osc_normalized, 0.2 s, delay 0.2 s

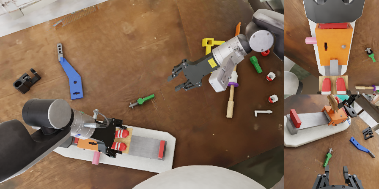R 362 -207 153, 7 84 -54, 81 27 52, 31. L 280 12 175, -30 -41 -86, 81 -59 0, 59. Camera 154 5 979, 25 -12 -96, -44 -90 0

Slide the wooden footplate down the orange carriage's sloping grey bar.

[0.000, 0.000, 0.000, 0.000, 0.000, 0.000, 0.09, 0.004, 0.009, -0.005, 0.000, 0.000, 0.000, 0.47]
